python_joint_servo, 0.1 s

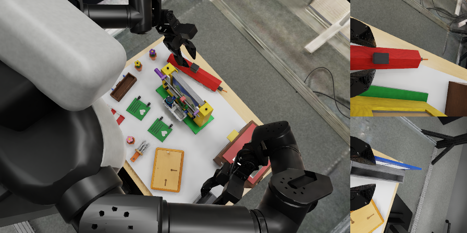R joints -81 -41 128 -71 37 -79 36, 178 -347 180, -64 -15 -76, -30 95 7, 37. L joints -31 30 -46 -68 1 22 -48, 487 124 93, 17 -55 -82, -95 -30 0, 41. Camera 117 -236 1142, 15 19 -97, 78 -62 0
right.servo_j([-1.421, -0.709, 2.242, -1.247, 0.639, -1.385, 0.625])
right.gripper.move(0.037)
left.servo_j([-0.539, 0.521, -0.805, -1.194, 0.025, 0.391, -0.843])
left.gripper.move(0.041)

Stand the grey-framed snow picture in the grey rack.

right.servo_j([-1.453, -0.689, 2.197, -1.333, 0.667, -1.369, 0.638])
left.gripper.move(0.042)
